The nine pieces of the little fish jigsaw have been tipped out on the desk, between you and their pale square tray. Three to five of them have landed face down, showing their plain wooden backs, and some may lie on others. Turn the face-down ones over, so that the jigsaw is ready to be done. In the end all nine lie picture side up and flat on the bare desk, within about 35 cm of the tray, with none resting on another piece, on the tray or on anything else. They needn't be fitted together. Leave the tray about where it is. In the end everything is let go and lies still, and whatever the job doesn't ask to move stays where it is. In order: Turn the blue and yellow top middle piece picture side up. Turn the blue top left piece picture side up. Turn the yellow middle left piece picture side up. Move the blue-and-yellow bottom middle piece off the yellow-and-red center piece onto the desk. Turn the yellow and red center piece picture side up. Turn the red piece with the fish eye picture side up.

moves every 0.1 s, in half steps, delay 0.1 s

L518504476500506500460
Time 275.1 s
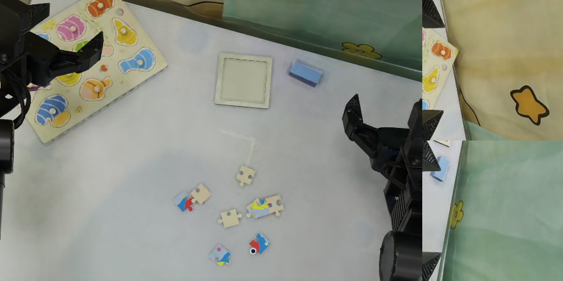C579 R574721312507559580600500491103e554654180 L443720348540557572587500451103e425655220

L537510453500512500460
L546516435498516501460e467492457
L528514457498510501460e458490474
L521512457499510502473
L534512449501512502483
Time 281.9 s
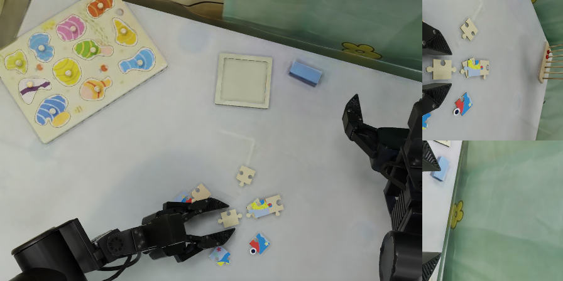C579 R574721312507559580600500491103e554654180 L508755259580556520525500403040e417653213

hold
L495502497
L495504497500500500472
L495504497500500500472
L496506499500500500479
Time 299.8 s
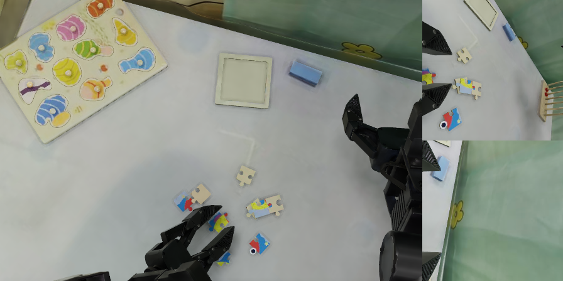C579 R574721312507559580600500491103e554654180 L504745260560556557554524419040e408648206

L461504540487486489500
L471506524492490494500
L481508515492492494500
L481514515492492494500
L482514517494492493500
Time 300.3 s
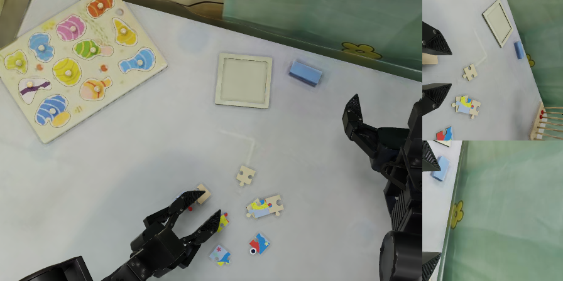C579 R574721312507559580600500491103e554654180 L498746267560556557564509424040e408648205

L487512514495494495500
L491510513495496497500
L494506514495496495500
L491508513495494495500
L489508513497494497500
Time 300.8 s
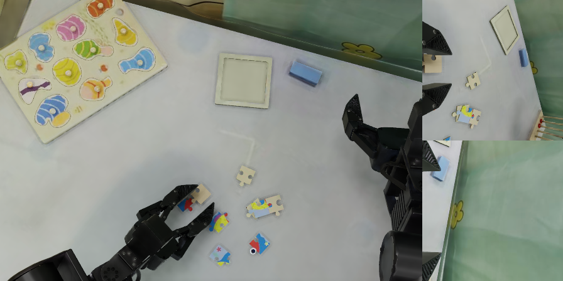C579 R574721312507559580600500491103e554654180 L495749270560556557568502427040e408649206

L494506508
L497504505
hold
hold
hold
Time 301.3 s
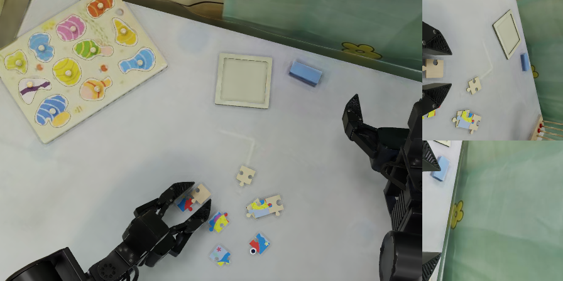C579 R574721312507559580600500491103e554654180 L494750271560556557569501428040e409649206

hold
L498512501496500499500
L496526499
L496524501
L500518500
L502512501
L502510499
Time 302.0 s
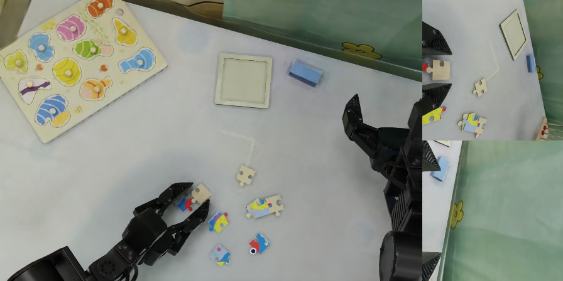C579 R574721312507559580600500491103e554654180 L493754271560557557569499428040e412651207

L504506499
L503502497
L503500497500502500472
L501500498500502500472
L499500498501500502479
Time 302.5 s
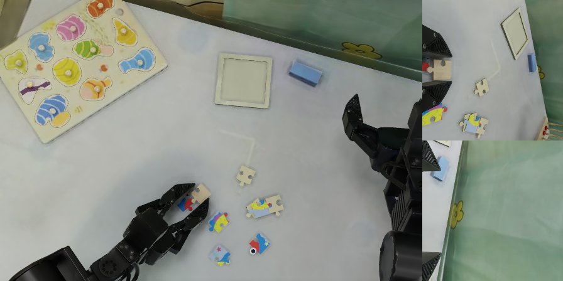C579 R574721312507559580600500491103e554654180 L494755271560557556569499428030e414651208

L499502498499500502486
L499502498498500501486
L497502497500500500486
L497466497
L497434497
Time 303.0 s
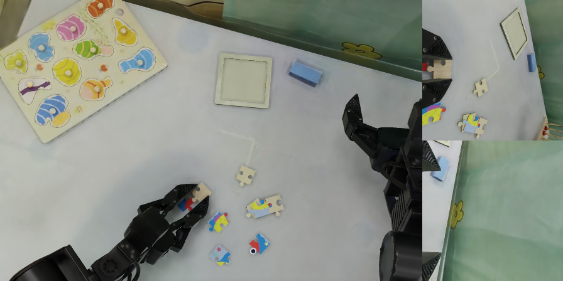C579 R574721312507559580600500491103e554654180 L494754271559557556569499428027e413651208

L497446497
L493484491
L494504493
L495502497
L496502499
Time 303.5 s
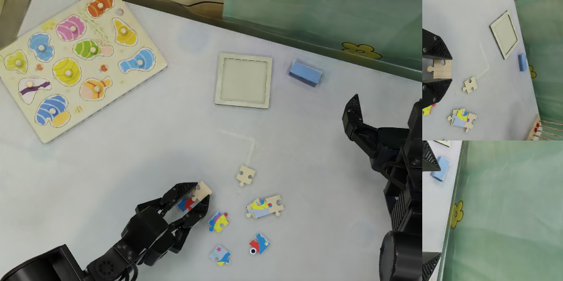C579 R574721312507559580600500491103e554654180 L494747271560557556569499428027e406648206

L498502499
L497502497
L495502497
L498502499
L498502499
L498500499
L497502497
L496502499
L496502499
L497502497
L497502497
L496502499
L496502499
L497502497
L497502497
L496502499
L496502499
L497502497
L497502497
L496502499
L496502499524526527490
L497502497549550551490
L499496504559560556490
L501494504559560556490
L500494506559560556490
L501494504559560556490
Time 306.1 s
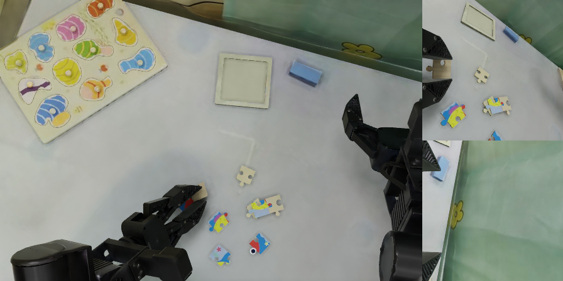C579 R574721312507559580600500491103e554654180 L493748271559559555519556420027e401646213

L501496502559560556490
L504496499557560555490
L502498499557560557490
L501498502559562556490
L499500502557562557490
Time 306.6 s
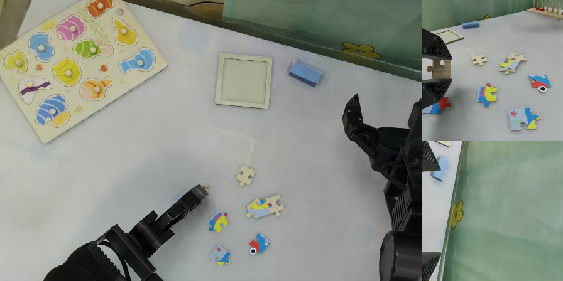C579 R574721312507559580600500491103e554654180 L494747270558560555448579469027e400646222

L497502505557562557490e501498535
L498500507559562556490e500496537
L493502504557560557490
L495502504557562557490
L496500509559562554490
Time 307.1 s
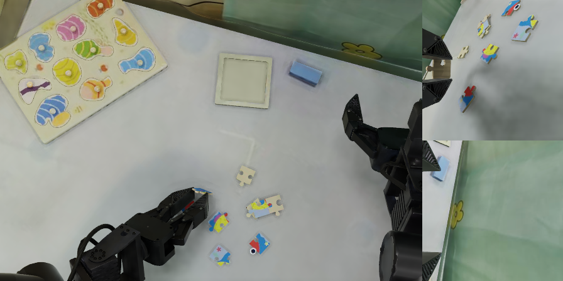C579 R574721312507559580600500491103e554654180 L494747270557562554418538543027e400646232

L507518525541544536490
L516532537520522519490
L520526528511510509490
L518514514507508504490
L510514508503506503490
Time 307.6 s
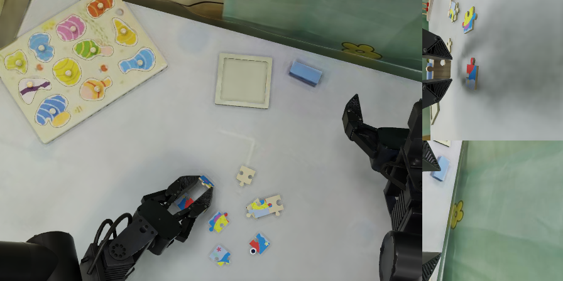C579 R574721312507559580600500491103e554654180 L496752275557562555429503570027e405646240

L506512507503504503490
L507506504
L504504501500502500519
L502500499500502500519
L499500498500502500516
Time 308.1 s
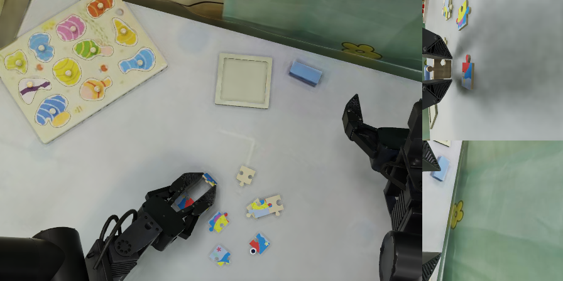C579 R574721312507559580600500491103e554654180 L497754277557562554431501572034e407647240

L499500498500500500506
hold
hold
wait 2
L499472498
L499442498
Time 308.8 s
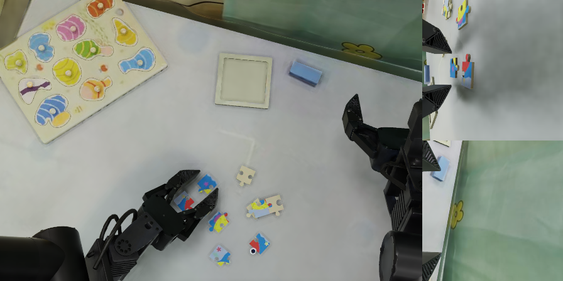C579 R574721312507559580600500491103e554654180 L497753276557562554431501572044e407647241

L501456502
L497484505
hold
hold
hold
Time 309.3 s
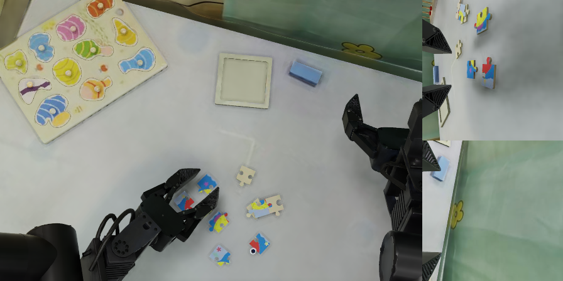C579 R574721312507559580600500491103e554654180 L497747276557561554431501572044e402645242

hold
L500500500475472478495
L500500500450442454495
L498504494443430445500
L499506488443430445500
L499504488443430443500
L501500489445428443500
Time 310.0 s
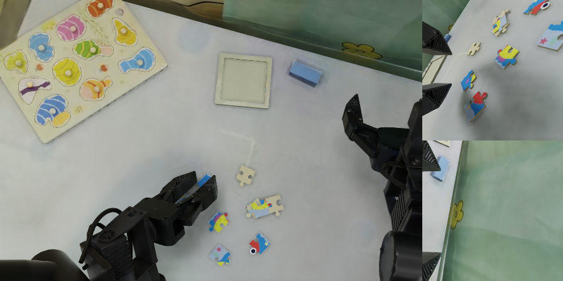C579 R574721312507559580600500491103e554654180 L497747278554562556418555517040e403647231

L502498491447428442500
L504498491446428440500
L500498494446428440500
L503498495448428440500
L501498496451428441500
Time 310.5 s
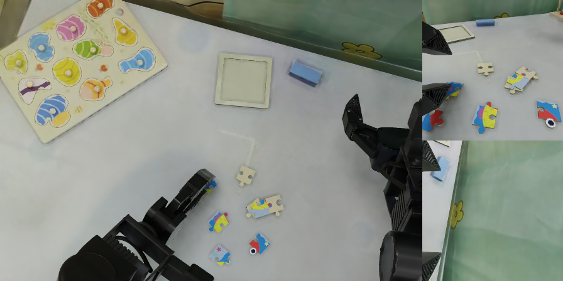C579 R574721312507559580600500491103e554654180 L497747277550563559472577442040e405649217

L499500496451428441500
L497500497450426439500
L496502499450426439500
L495504495452426439500
L493506496452424439500
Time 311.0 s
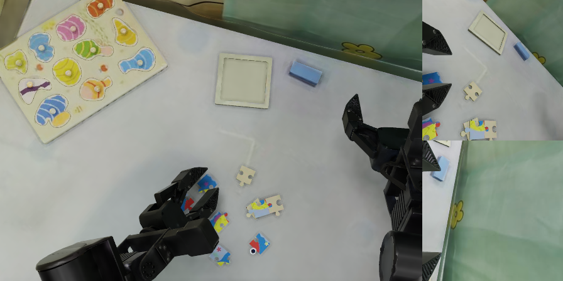C579 R574721312507559580600500491103e554654180 L498746278547563562553535423040e412649203

L522508498470444460500
L549506505487466485500
L566500507493478491500
L549498511496484495500e530514527
L537508506496486495500e518514536
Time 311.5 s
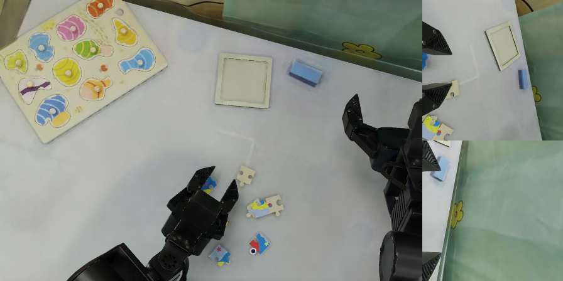C579 R574721312507559580600500491103e554654180 L506747278538564566584505447040e427651196

L530512510499490496500
L527514507499490496500
L526510503499492496500
L519512503498492499500e513508532
L516510504498492499500e504510538
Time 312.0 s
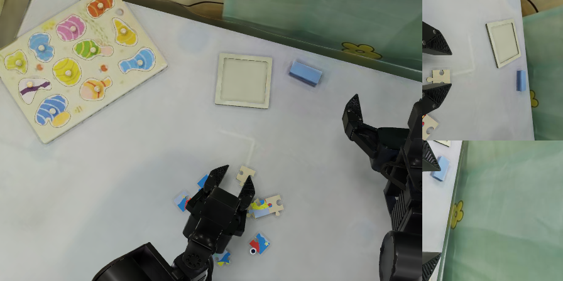C579 R574721312507559580600500491103e554654180 L512750280534564568589501455040e433653202

L517504508502498499500
L512506507500496500500
L515508502498494499500
L513504503e507504527
L504504501e497504526
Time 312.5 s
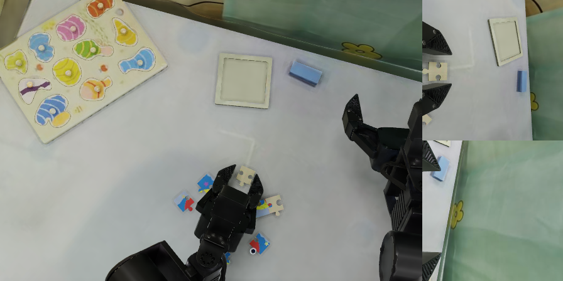C579 R574721312507559580600500491103e554654180 L515751280532565569591499459040e436655207

L499500504
hold
hold
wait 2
L501512498
L503522495
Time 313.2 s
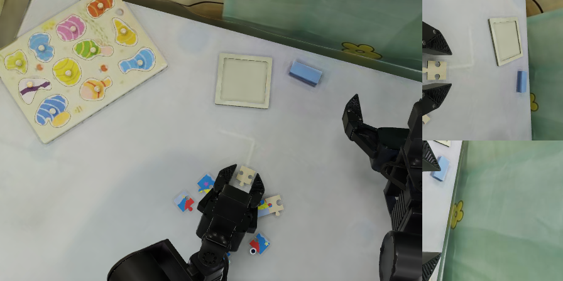C579 R574721312507559580600500491103e554654180 L515752281531565570591499459040e435655210

L505522496
L506514500e507504527
L504508501e502504529
L504506505
L499506504
